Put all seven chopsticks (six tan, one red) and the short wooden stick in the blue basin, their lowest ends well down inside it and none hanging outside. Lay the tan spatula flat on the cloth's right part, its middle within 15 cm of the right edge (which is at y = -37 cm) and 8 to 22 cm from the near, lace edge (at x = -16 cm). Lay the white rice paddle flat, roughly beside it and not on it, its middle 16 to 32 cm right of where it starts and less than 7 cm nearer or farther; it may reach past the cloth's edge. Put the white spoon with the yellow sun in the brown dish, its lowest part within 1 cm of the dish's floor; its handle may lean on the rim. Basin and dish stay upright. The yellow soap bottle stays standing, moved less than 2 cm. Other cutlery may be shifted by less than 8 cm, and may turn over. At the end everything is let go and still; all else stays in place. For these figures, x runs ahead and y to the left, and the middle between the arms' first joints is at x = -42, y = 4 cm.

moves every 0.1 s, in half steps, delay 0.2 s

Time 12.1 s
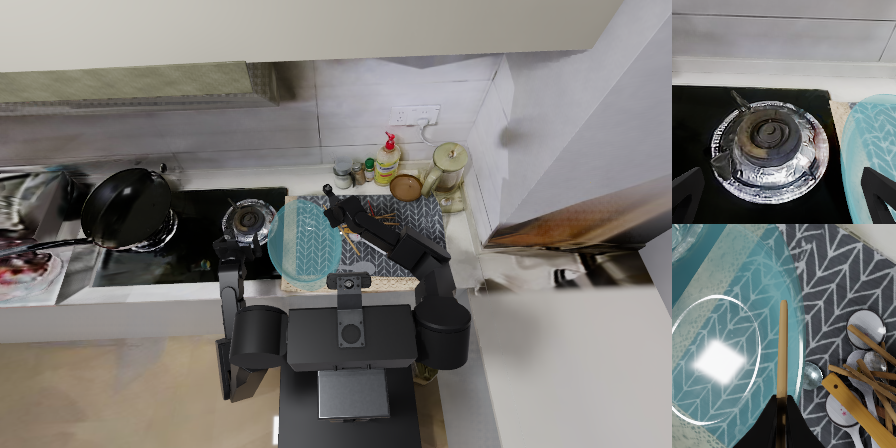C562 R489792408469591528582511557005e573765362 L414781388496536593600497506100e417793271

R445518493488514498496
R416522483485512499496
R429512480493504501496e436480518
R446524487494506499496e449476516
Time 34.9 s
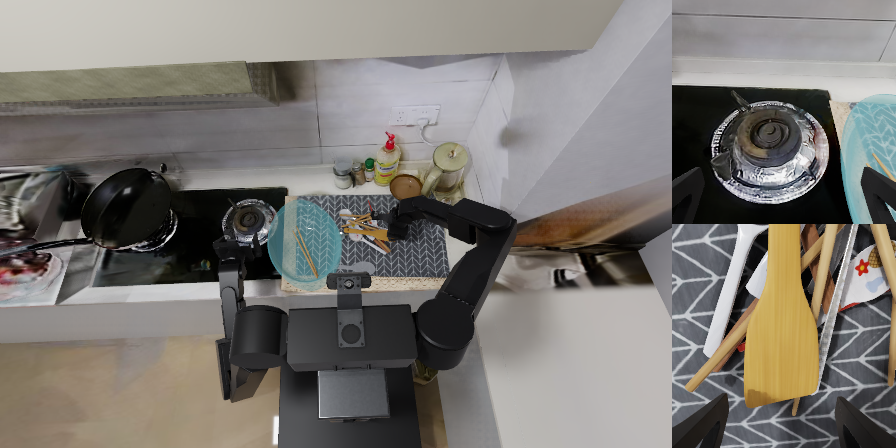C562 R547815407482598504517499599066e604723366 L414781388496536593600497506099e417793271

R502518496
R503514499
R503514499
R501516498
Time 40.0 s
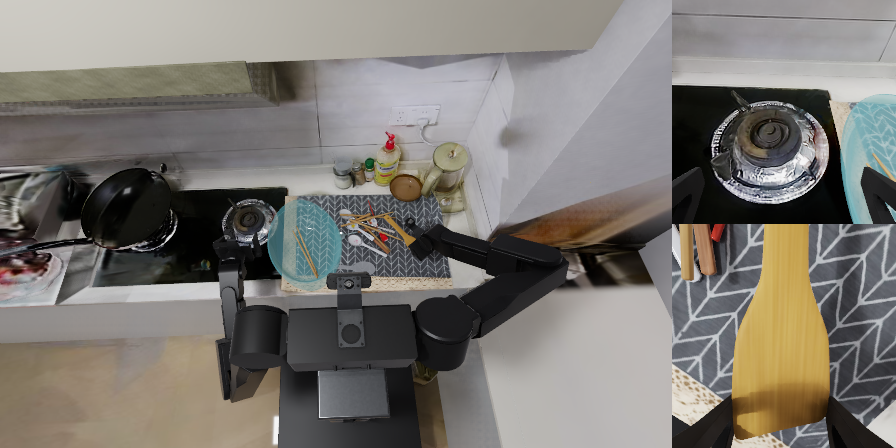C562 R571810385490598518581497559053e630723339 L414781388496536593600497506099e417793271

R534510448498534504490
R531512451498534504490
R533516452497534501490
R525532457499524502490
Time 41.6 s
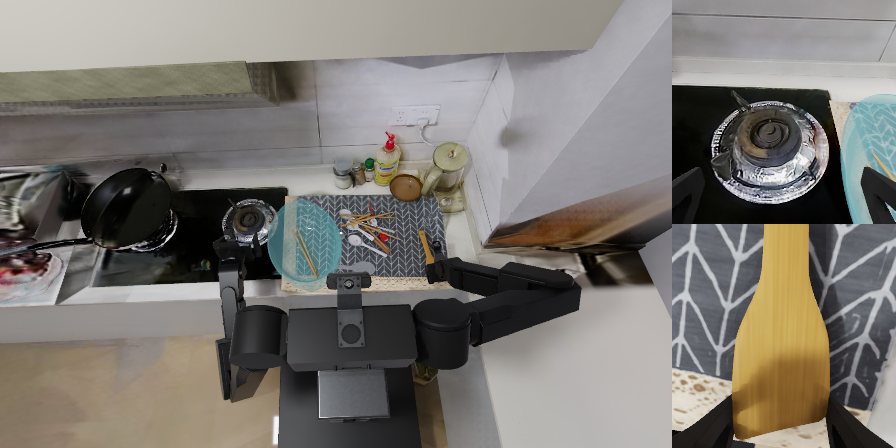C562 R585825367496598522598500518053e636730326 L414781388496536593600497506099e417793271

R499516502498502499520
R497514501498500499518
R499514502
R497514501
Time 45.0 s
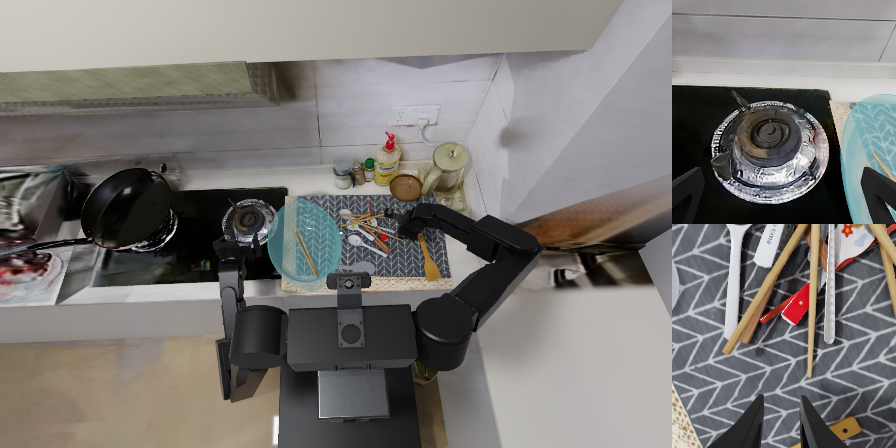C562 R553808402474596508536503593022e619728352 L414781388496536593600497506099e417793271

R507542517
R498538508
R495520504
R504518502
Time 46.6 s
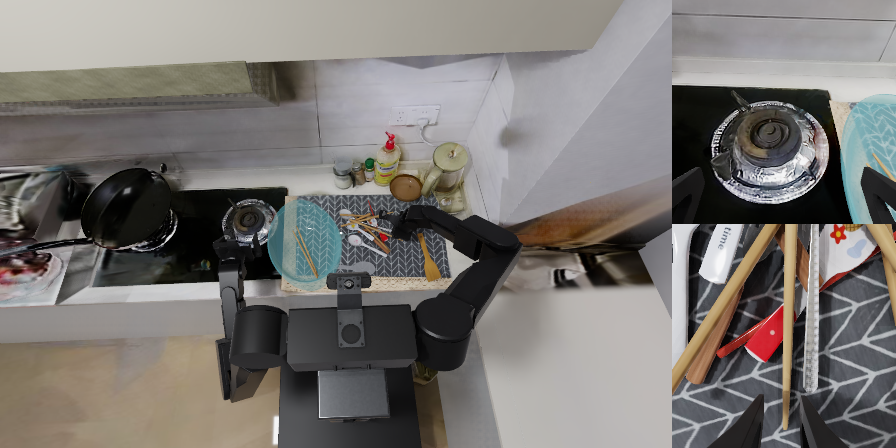C562 R551821407474596510535500594022e612735357 L414781388496536593600497506099e417793271

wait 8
R509506500
R516512500
R522516498
R520520497
R514524494
R513522493
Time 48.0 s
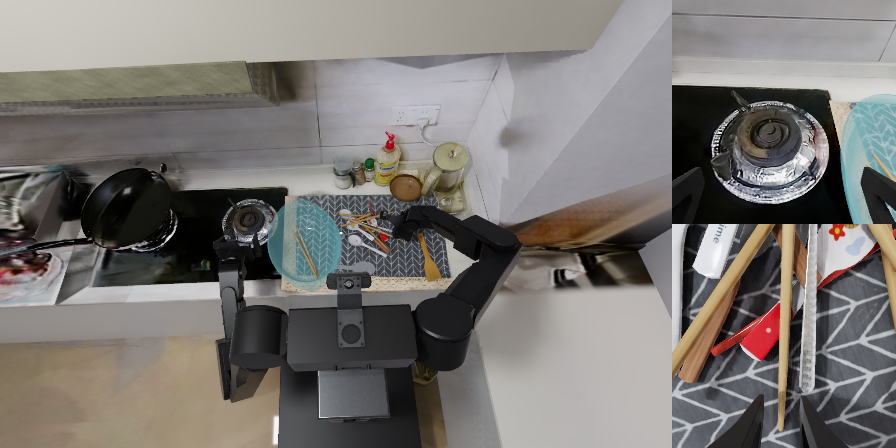C562 R552822408473596511534499594022e611735357 L414781388496536593600497506099e417793271

R508520493
R503520495
R505522496
R500518496
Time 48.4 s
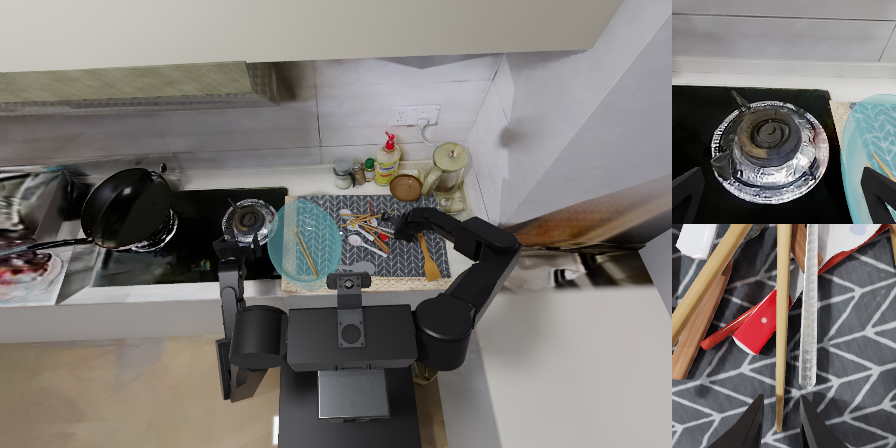C562 R554825407474596511535499594022e611736357 L414781388496536593600497506099e417793271

R496510495
R491506495
R489506494
R491506495
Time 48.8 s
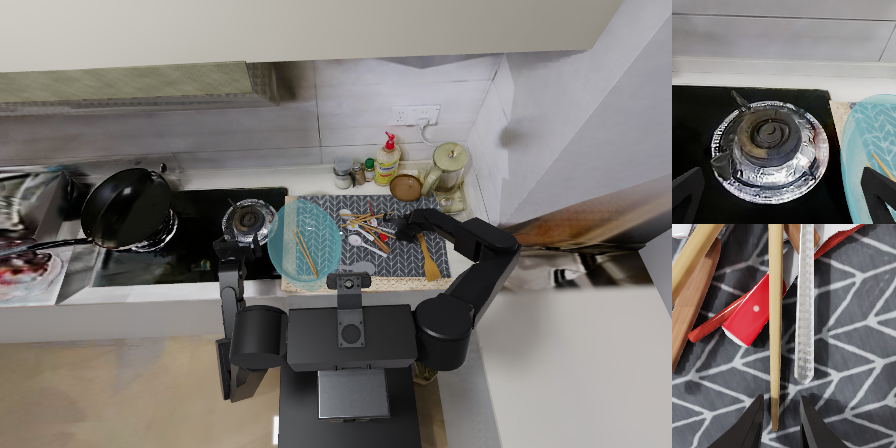C562 R555827407474596511535499593022e611737357 L414781388496536593600497506099e417793271

R489506494
R491504495
R496502498
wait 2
R500504500
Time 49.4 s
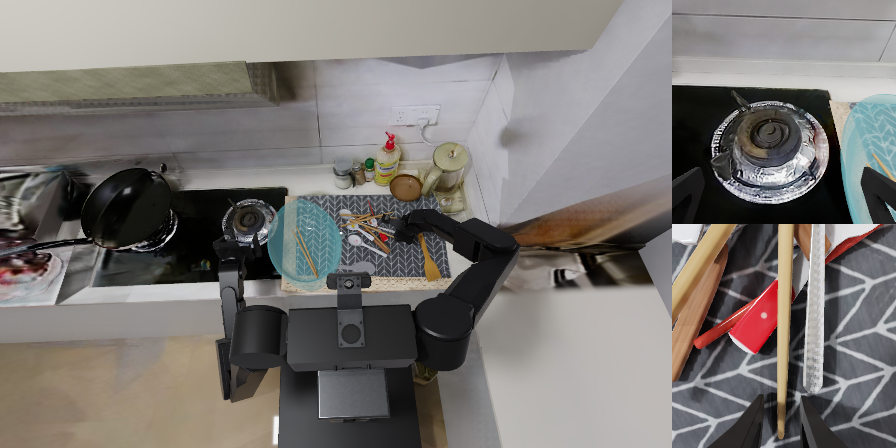C562 R554827407474596510535500594022e611738357 L414781388496536593600497506099e417793271

R500510500
R500510500500500500478
R500506500500500500478
R502500501501500498491
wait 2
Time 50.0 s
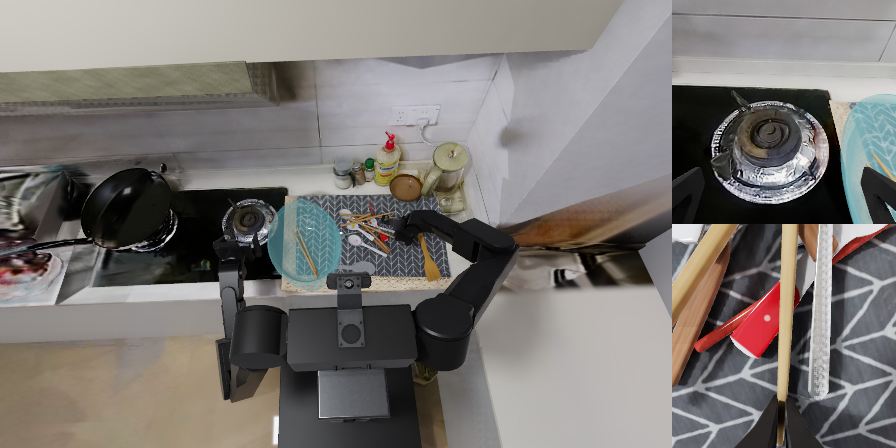C562 R554828407473596510535500594004e610738357 L414781388496536593600497506099e417793271

hold
R502478501
R500458500
R499418502
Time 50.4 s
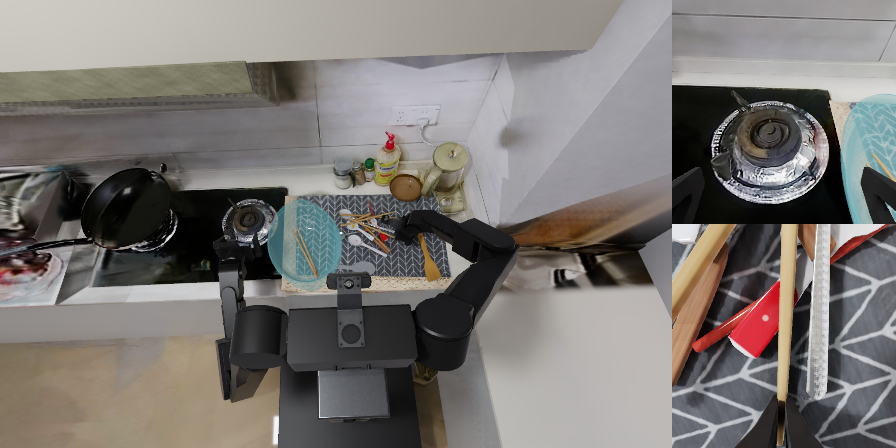C562 R554828407474596510535500594004e611738357 L414781388496536593600497506099e417793271

R502382508
R506360519507500504497
R500358516506500506497
R495388509506498506497e531464480
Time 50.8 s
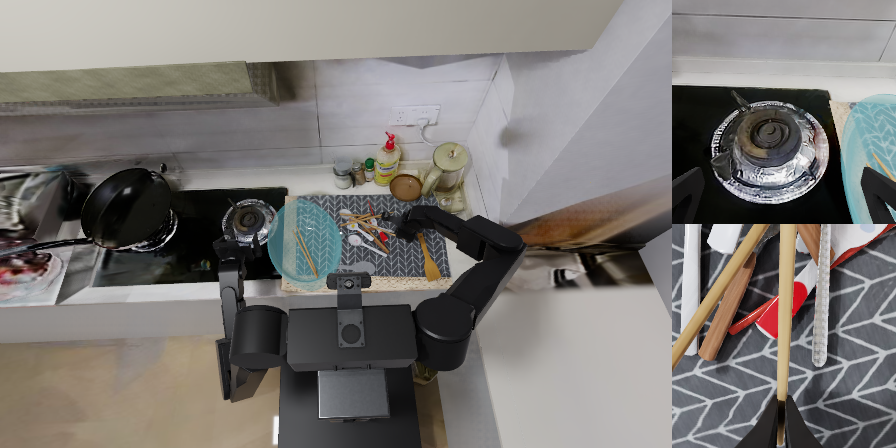C562 R554817405477597507535502594004e614733355 L414781388496536593600497506099e417793271

R496414507507498504497e524478481
R498450504504500505497
R501474498
R506482501
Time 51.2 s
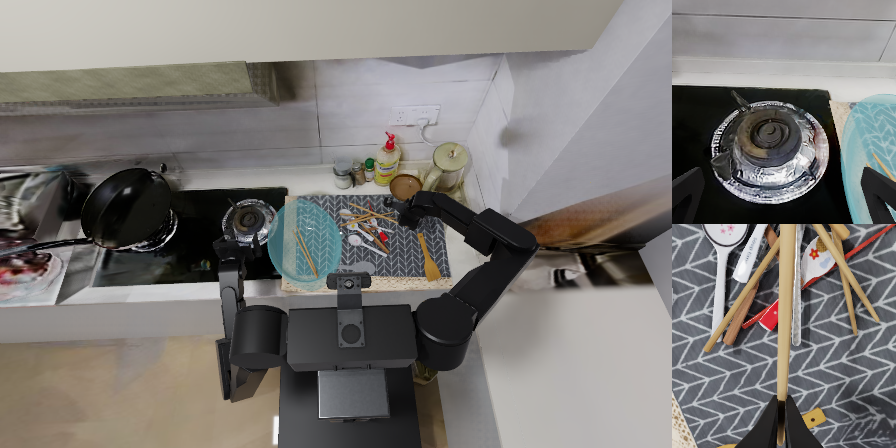C562 R553799407475596509535501594004e618726353 L414781388496536593600497506099e417793271

R506482501
R506482501
R506482501
R504484505
R500488504
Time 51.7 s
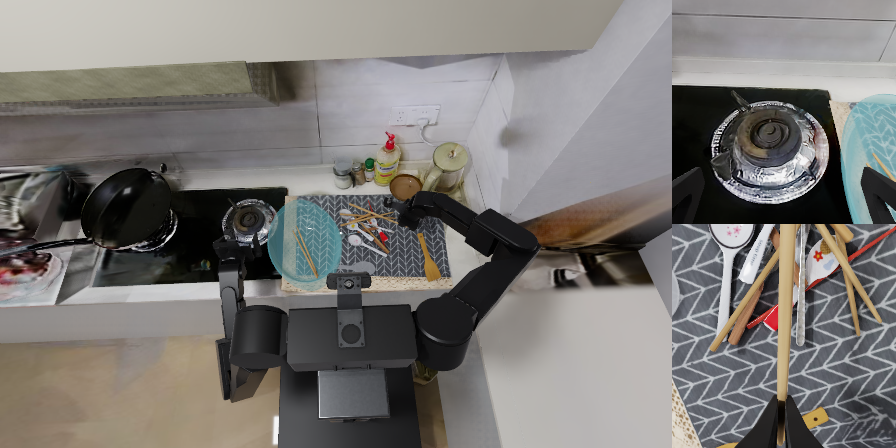C562 R554799406475596509535501594004e619726353 L414781388496536593600497506099e417793271

R497494501
hold
hold
hold
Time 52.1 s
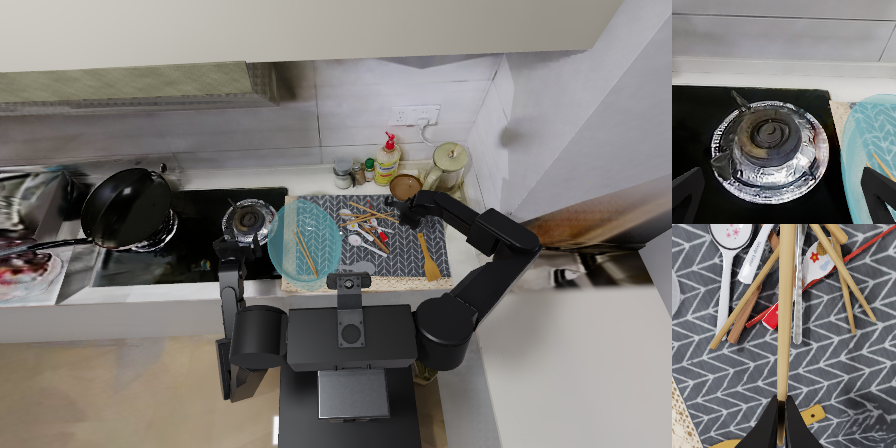C562 R554797406474596509535500594004e620725352 L414781388496536593600497506099e417793271

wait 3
R476492490497508496497
R451484476496518495497
R421478460496514498497
R409480454496510500497
R401484452493508501497
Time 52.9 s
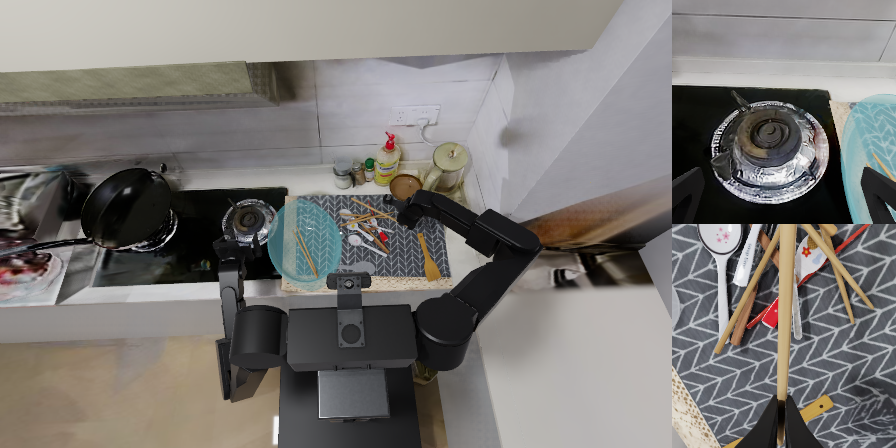C562 R552795405480597511547500588004e619725353 L414781388496536593600497506099e417793271

R430494465
R435498465496504500497
R437502464493516496497
R408500451492510498497
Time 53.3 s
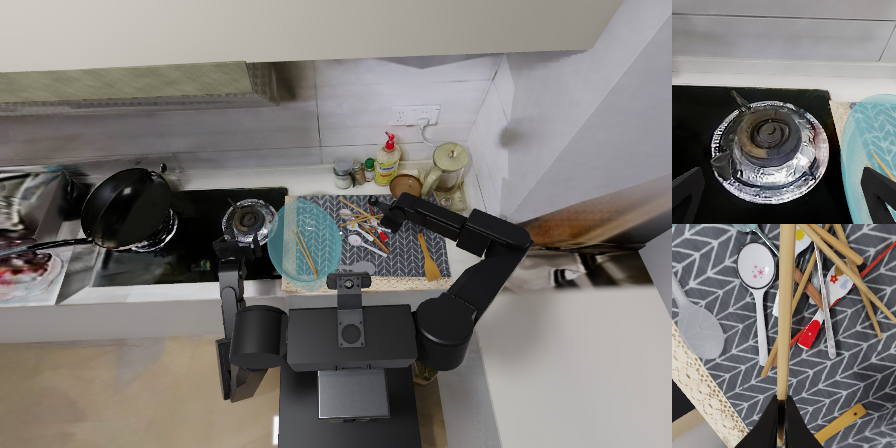C562 R540790400482598511556501583004e615727357 L414781388496536593600497506099e417793271

R424504460
R433510460496502500497e452502535
R444516461493518496497e444498538
R420512451492512494497
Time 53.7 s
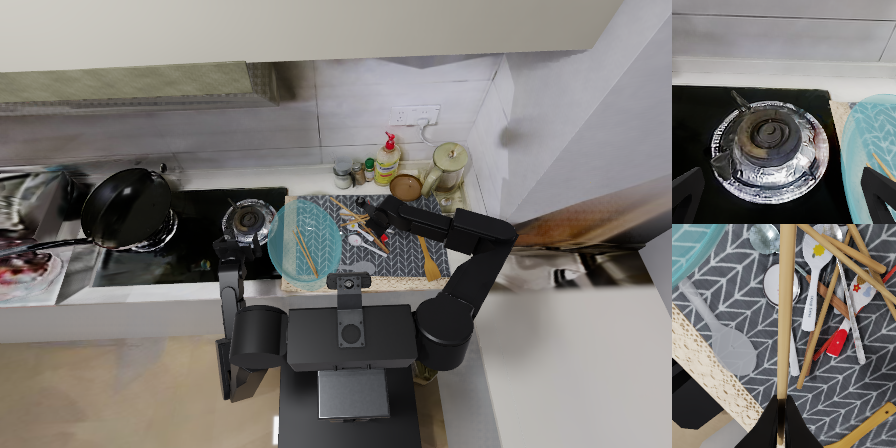C562 R529789395485598510565503576004e607729362 L414781388496536593600497506099e417793271

R428500464
R436502466496500498497
R446506469495516493497e430486538
R418506459494514494497e402484548
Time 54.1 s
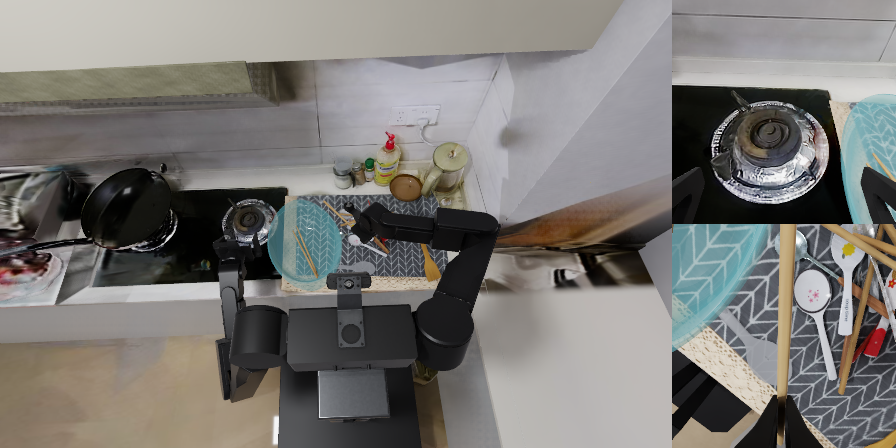C562 R518790388488599507574504568004e596730369 L414781388496536593600497506099e417793271

R433498469
R442500469498502499497
R449508468496518495497
R418508454494514494497e394494530
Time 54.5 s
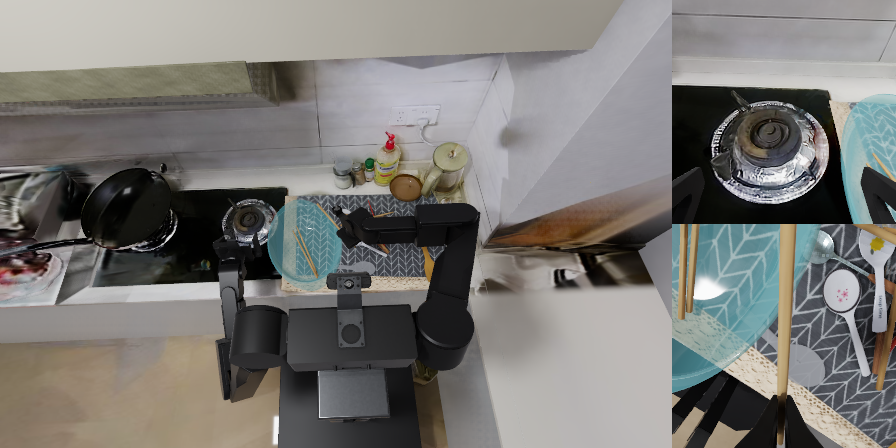C562 R508789384492600505581504559004e583728375 L414781388496536593600497506099e417793271

R431508463495502497497e415486523
R447504481500504496497
R453506486497522494497
R423510466494520494497
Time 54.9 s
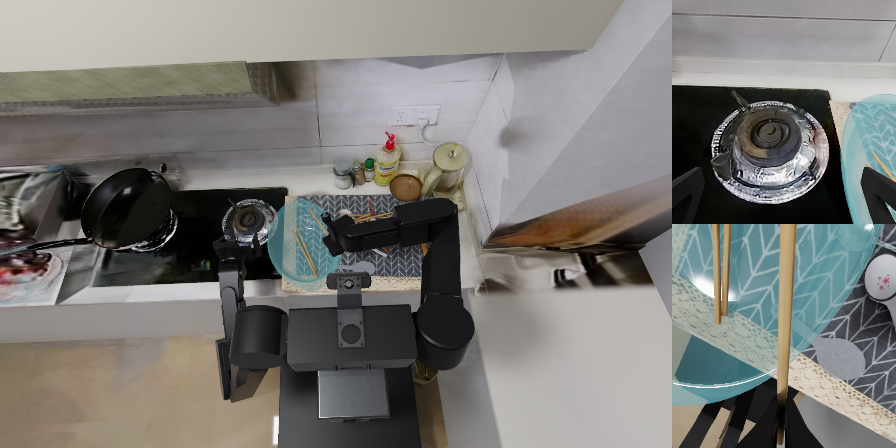C562 R498790376495600502586504551004e569728378 L414781388496536593600497506099e417793271

R435508470496506498497
R445524471493508496497e432514500
R452538475490522493497e429528494
R426538470494522494497
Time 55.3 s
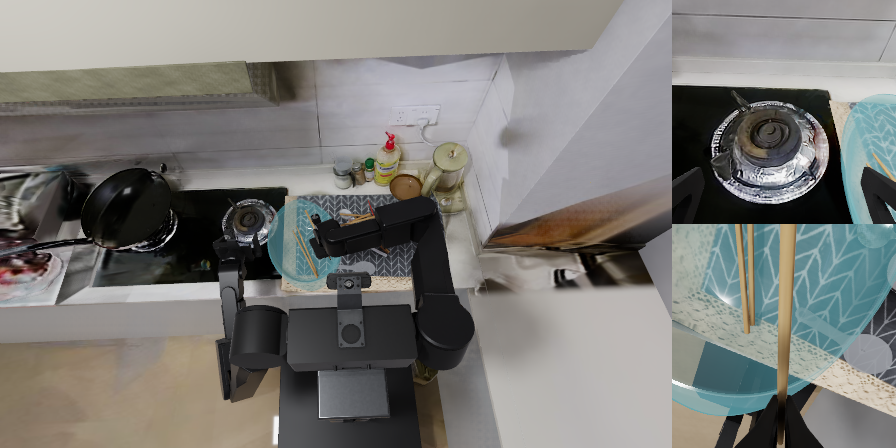C562 R488789372498600501591502541004e555728379 L414781388496536593600497506099e417793271

R429558460494510499497
R449572473
R471572482497504496497
R479552489
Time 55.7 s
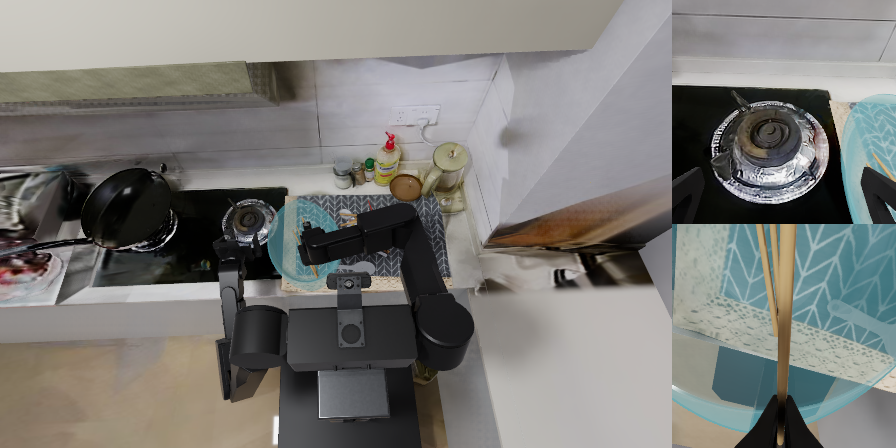C562 R478796367500600498595501531004e544734378 L414781388496536593600497506099e417793271

R479544484
R485544490
R494550490
R494544490
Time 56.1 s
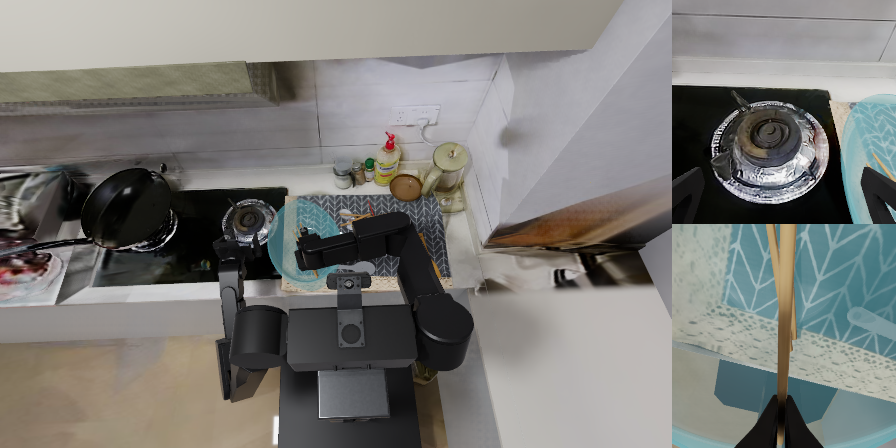C562 R475804366500600498595501530004e541741375 L414781388496536593600497506099e417793271

R493534492
R493530492
R493530492
R494530490
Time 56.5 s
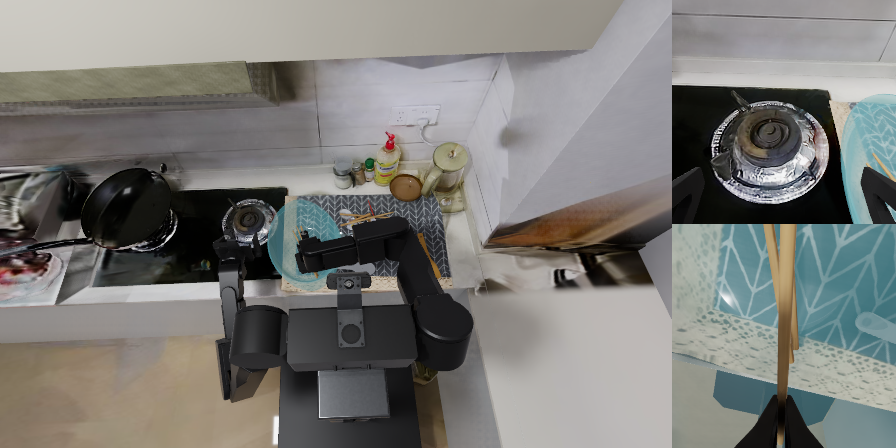C562 R475809366500600497595501530004e541745374 L414781388496536593600497506099e417793271

R494530490
R494530490
R496526491498500499517
R496520491498500499517
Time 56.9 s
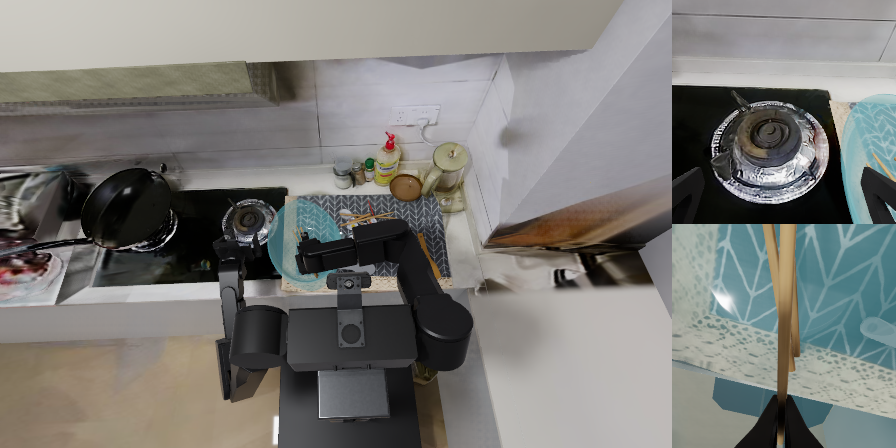C562 R475811366500600497595501530004e541747373 L414781388496536593600497506099e417793271

R497514494499502497513
R497514494
R497514494
R494512490
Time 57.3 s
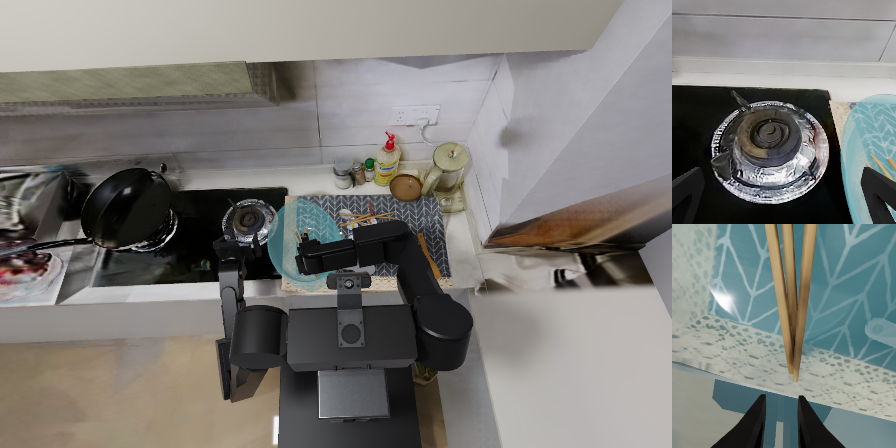C562 R475813366500600497595501530019e541748372 L414781388496536593600497506099e417793271

R493506492
R496502498
hold
hold
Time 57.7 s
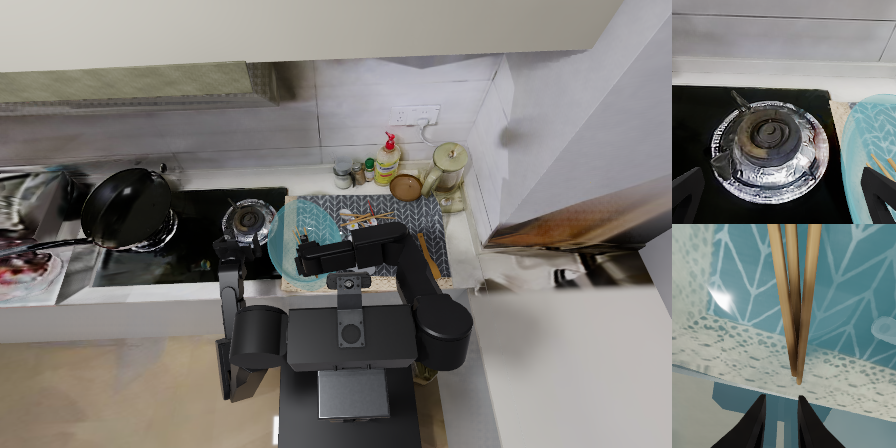C562 R474814365501600496596500530019e540749372 L414781388496536593600497506099e417793271

hold
R500474500501490503500
R500448500502478505500
R511412513505466507500
R525392529507462508500
R550418547508466506500
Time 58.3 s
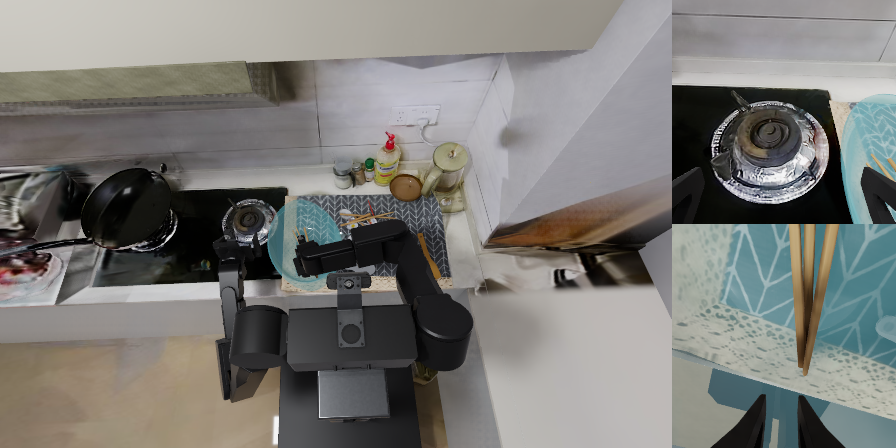C562 R473810364499600496592502539019e541745373 L414781388496536593600497506099e417793271

R560450553506470506500
R561470544503478504500
R561480546504478505500
R558484549506472506500
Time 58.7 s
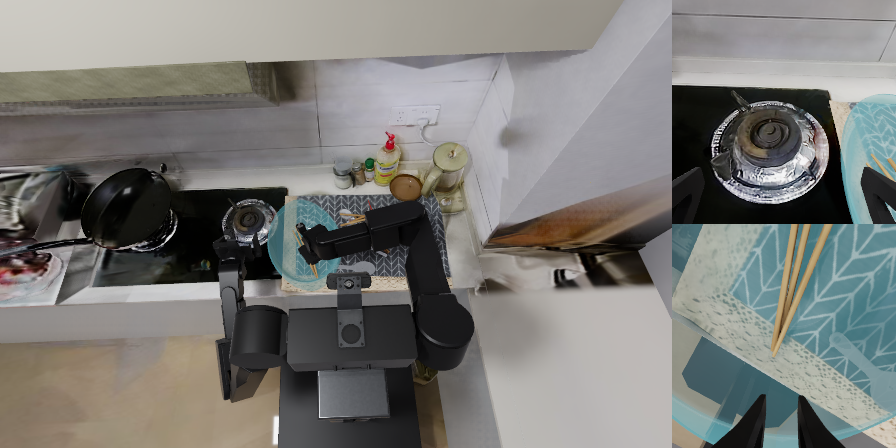C562 R479797372495600499580505559019e551731379 L414781388496536593600497506099e417793271

R562490549505478503500
R563490556505480503500
R561490560506476506500
R563492565507482504500
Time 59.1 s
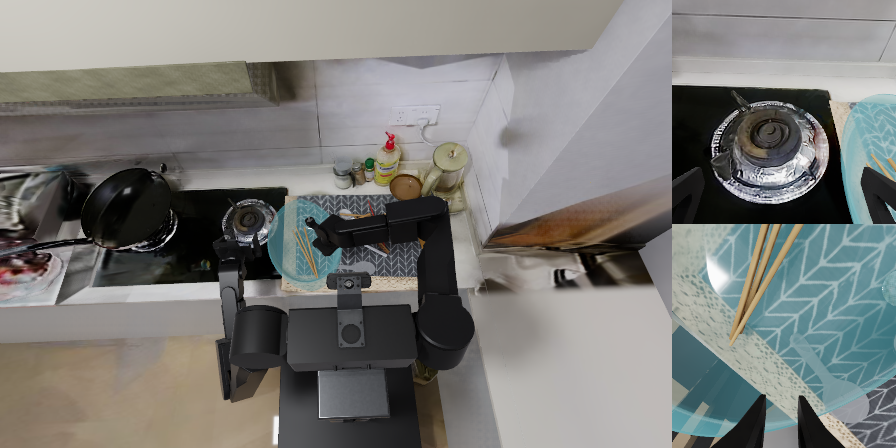C562 R489797379491600498566508574019e565726379 L414781388496536593600497506099e417793271

R571492572508486502500
R566492571507480504500
R564490568505484503500
R568492572508486502500
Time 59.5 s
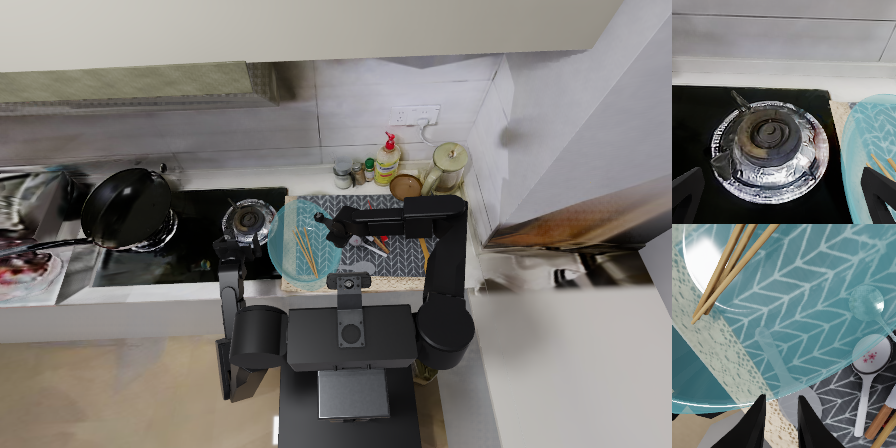C562 R498797387487599497549509587019e577723378 L414781388496536593600497506099e417793271

R566490571507480504500
R566490567505486503500
R569490575508488502500
R568490572507480504500
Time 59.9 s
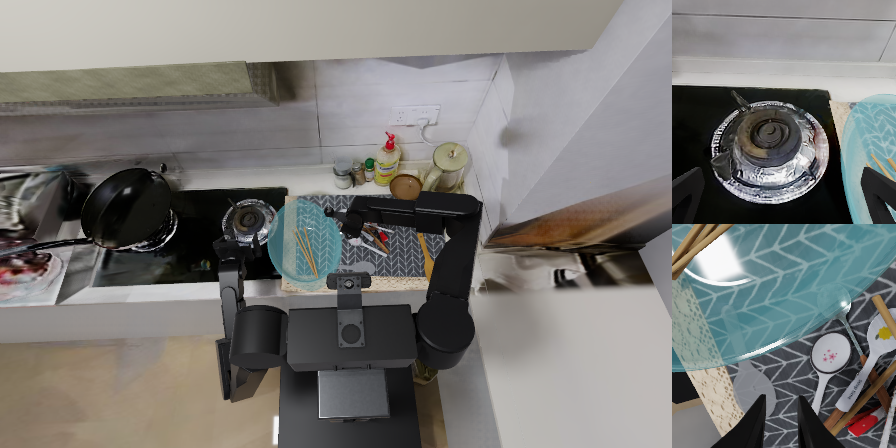C562 R508798396483599496532509594019e584720376 L414781388496536593600497506099e417793271

R566490571508484502500
R572488574508488502500
R571488572507482504500
R569488571507486504500e512494495
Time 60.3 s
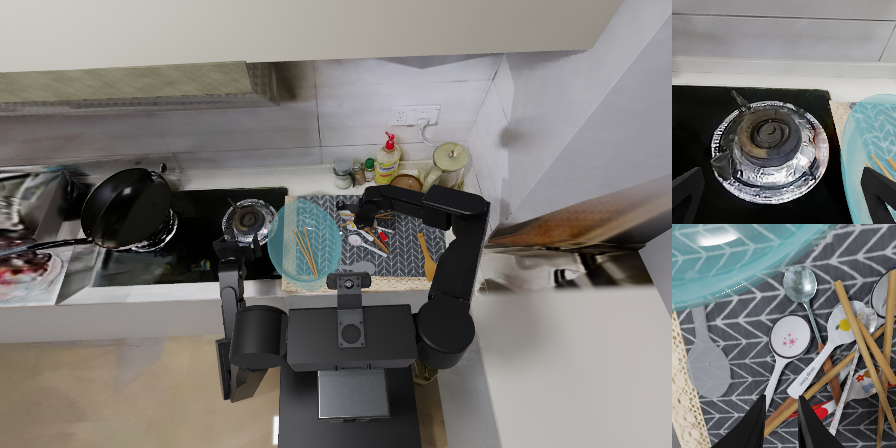C562 R517799405480598495514508599019e588718375 L414781388496536593600497506099e417793271

R570488573508488502500e506496497
R564486570505484507500
R561490564504486505500
R554490569507486504500
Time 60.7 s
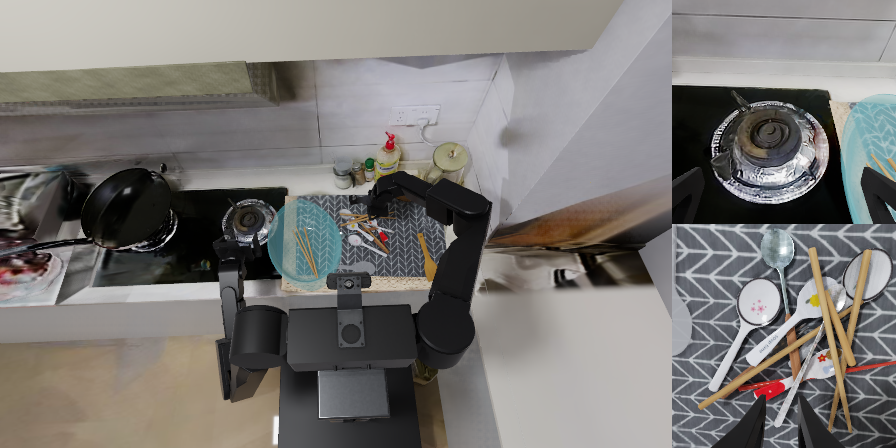C562 R528799415478597494495505600019e588717375 L414781388496536593600497506099e417793271

R541486563505478507500
R535484562504484509500
R534502559504490509500
R535520553503488506500
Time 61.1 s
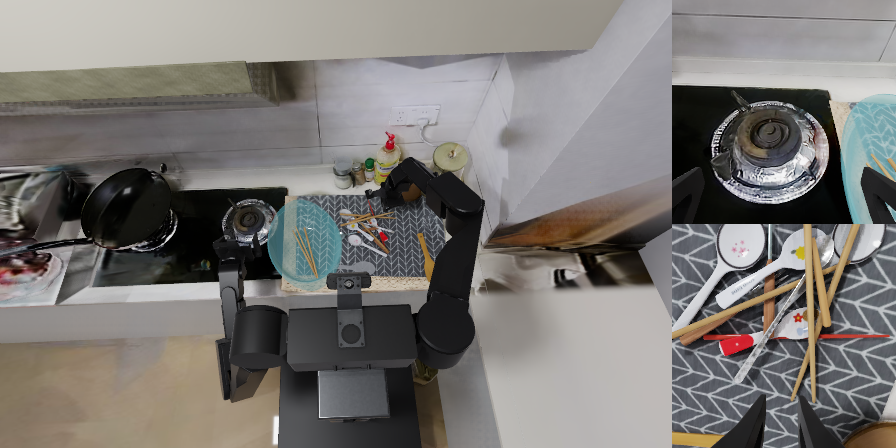C562 R541800425477597492477503597019e583717376 L414781388496536593600497506099e417793271

R524522540502490505500
R515536524502496496500
R512542511
R509548500
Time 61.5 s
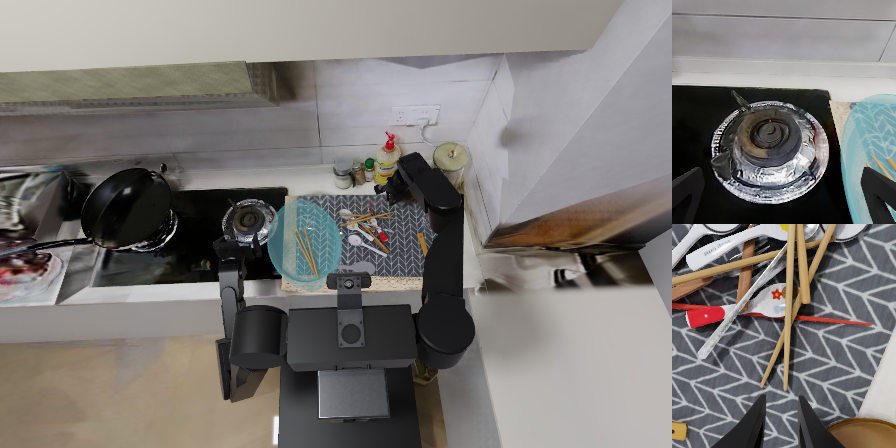C562 R546805434472596491468500595019e571718379 L414781388496536593600497506099e417793271

R507546495
R502524501
R500514504
R499514506
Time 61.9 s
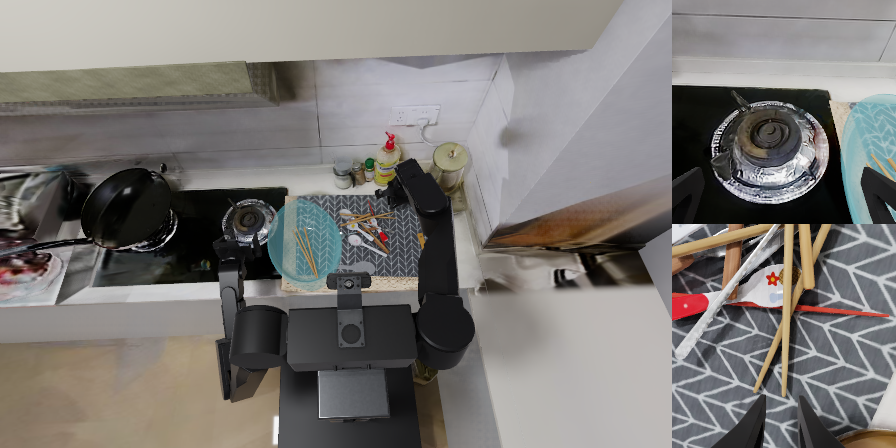C562 R548813434473596491469500595019e564724380 L414781388496536593600497506099e417793271

R500520500
R499522497
R498512499
R501510503
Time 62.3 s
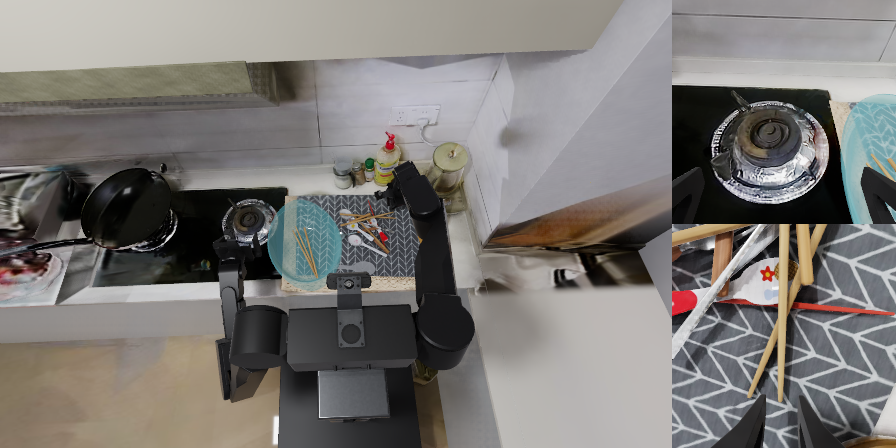C562 R547816434473596491469500595019e560726380 L414781388496536593600497506099e417793271

R499510502
R500514500
R498510499
R500504500
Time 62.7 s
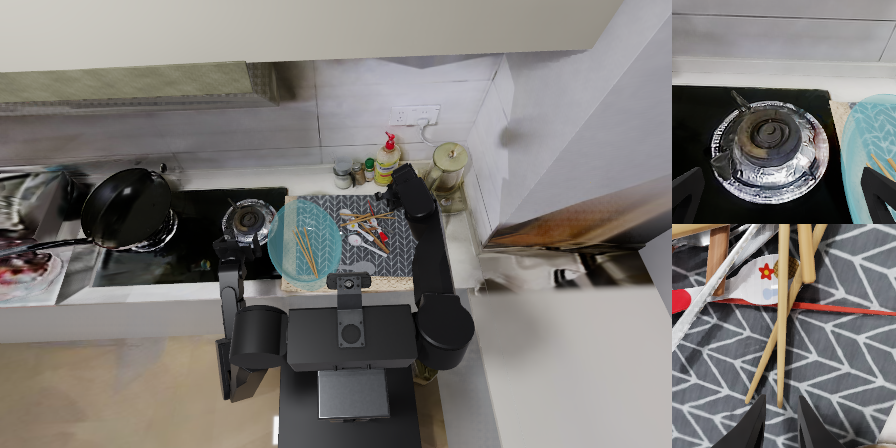C562 R548818435473596491469500595019e556729379 L414781388496536593600497506099e417793271

hold
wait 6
R499496502
hold
hold
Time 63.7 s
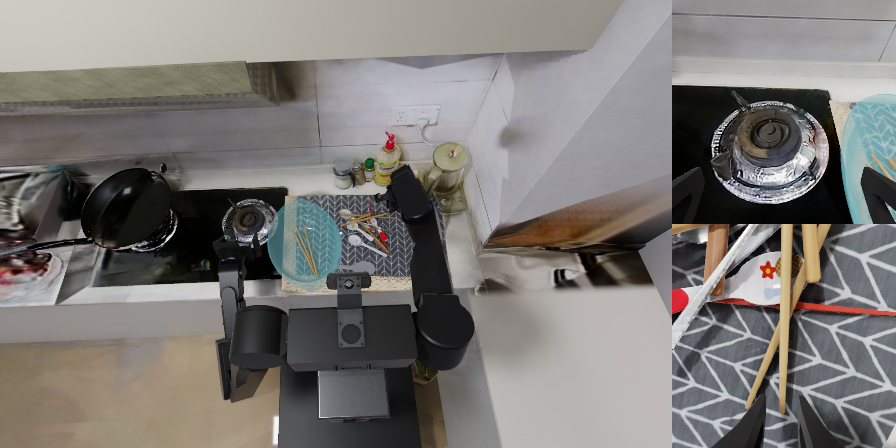C562 R548820434474596491469500595019e555730379 L414781388496536593600497506099e417793271

hold
R499502502507500504500
R500506504515500506500
R503500499515498510500
R500498500514498508500
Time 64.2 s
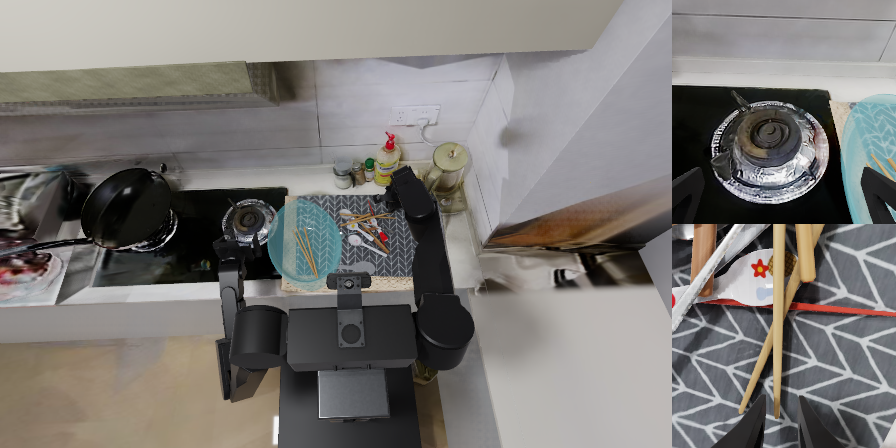C562 R547821435475597496470496595019e559730379 L414781388496536593600497506099e417793271

R485502499506496506500
R480510494500496504500
R491512500
R492518498
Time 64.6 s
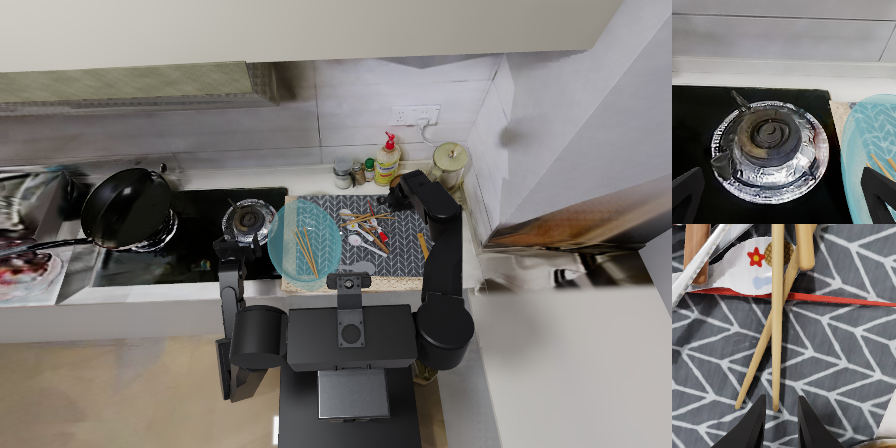C562 R549821436470595503470488595019e573728378 L414781388496536593600497506099e417793271

R496524498
R503526495
R504520493
R503514495
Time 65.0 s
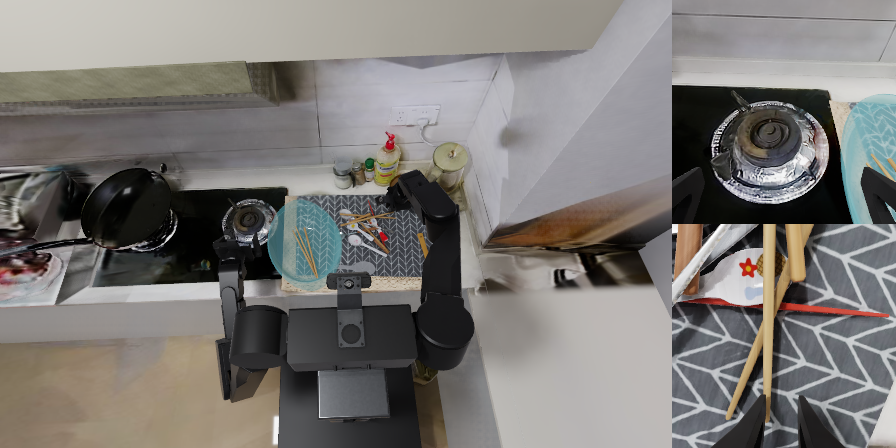C562 R547822436469595503470486594019e571729378 L414781388496536593600497506099e417793271

R501510498
R502510496
R502512496
R500510496
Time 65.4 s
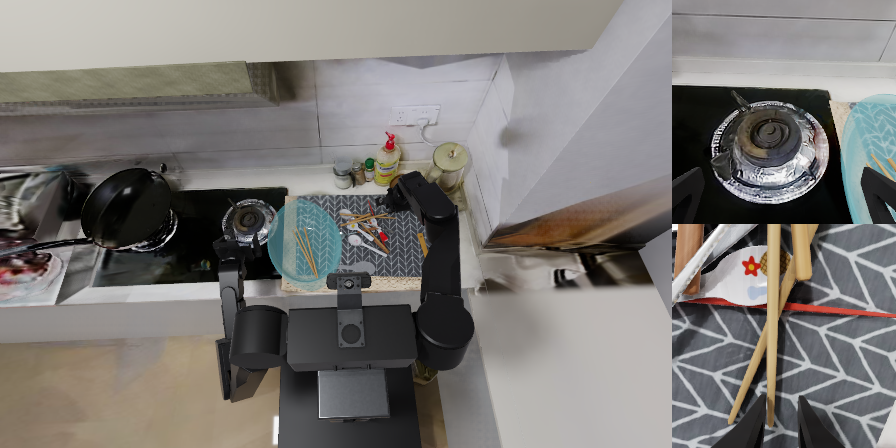C562 R547823436469595503470487594019e571730378 L414781388496536593600497506099e417793271

R499508497
hold
hold
hold
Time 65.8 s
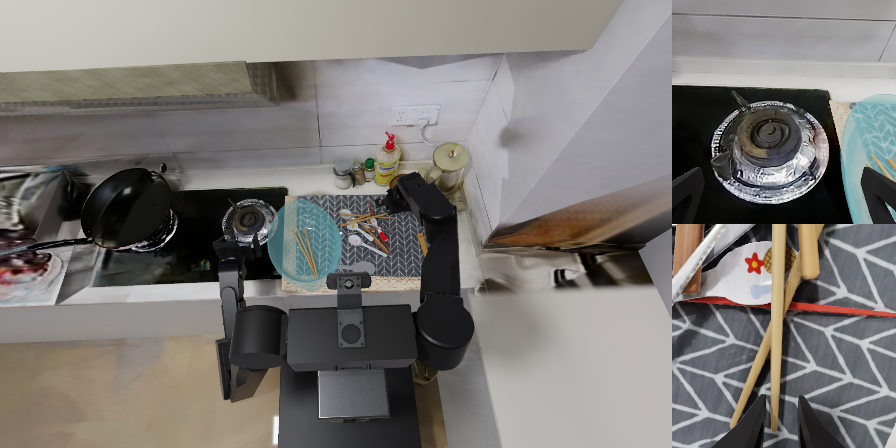C562 R547824435470595503469488594019e570730378 L414781388496536593600497506099e417793271

hold
R502510501
R500522500
R499520497498500499481
R498512495498500499481
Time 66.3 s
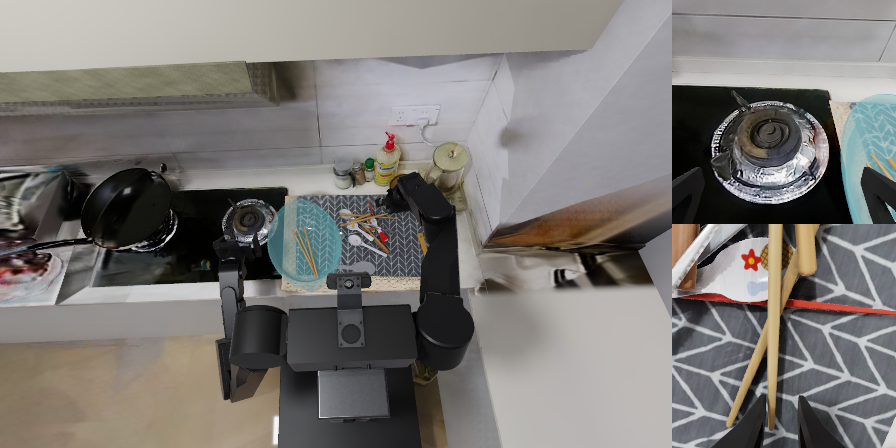C562 R547825436470595503469487594019e569731378 L414781388496536593600497506099e417793271

R502500501500500500493
hold
R504498502
hold
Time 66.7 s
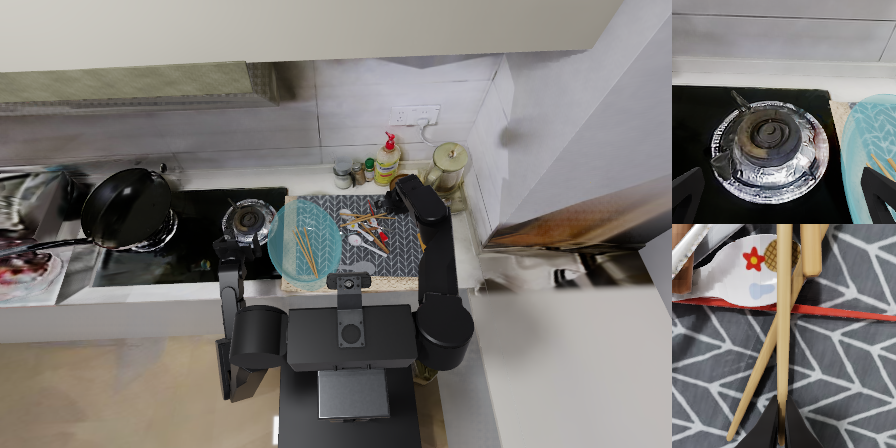C562 R547827435470595502469488594004e566733378 L414781388496536593600497506099e417793271

R502478501
R502458501
R496418503
R496386512503498506497
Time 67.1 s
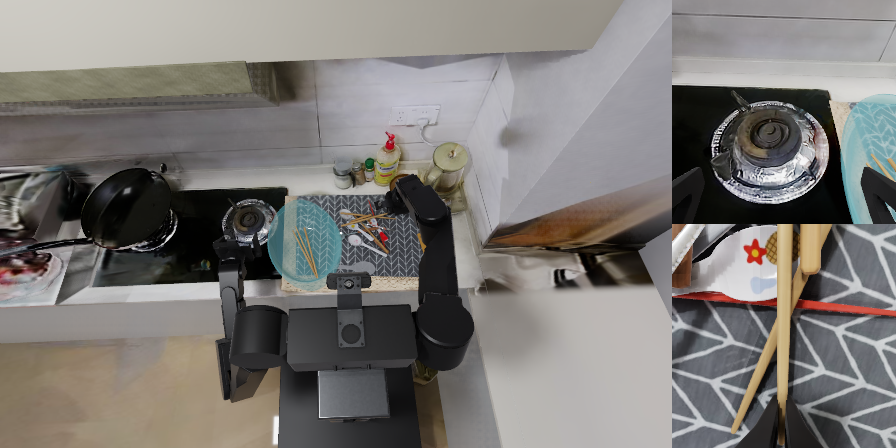C562 R548827434472596502469489595004e568731378 L414781388496536593600497506099e417793271

R492368514505498507497
R489372508504496505497
R487402502503494506497
R487424502503496506497e534468491
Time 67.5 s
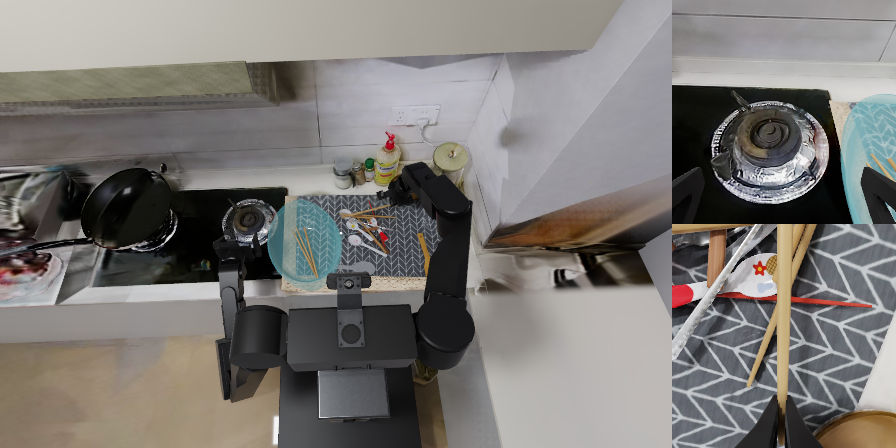C562 R549809435473596502471490595004e579721377 L414781388496536593600497506099e417793271

R494456499e524486493
R493476501502500505497
R500486500
R500488500
